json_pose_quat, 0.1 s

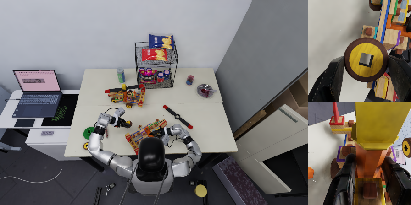R 231 0 129, -13 92 -36, 42 38 82, 28. L 296 163 172, 11 -71 -69, -68 -56 47, 51. Camera -157 8 1169, 53 -2 -85, -1 -100 2
{"right": {"position": [0.231, 0.000, 0.129], "rotation": [0.175, -0.143, -0.813, -0.537], "gripper": 0.028}, "left": {"position": [0.296, 0.163, 0.172], "rotation": [0.343, 0.863, -0.319, 0.190], "gripper": 0.051}}

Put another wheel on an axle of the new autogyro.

{"right": {"position": [0.231, -0.001, 0.129], "rotation": [0.174, -0.143, -0.813, -0.536], "gripper": 0.000}, "left": {"position": [0.291, 0.150, 0.168], "rotation": [0.353, 0.868, -0.311, 0.159], "gripper": 0.011}}
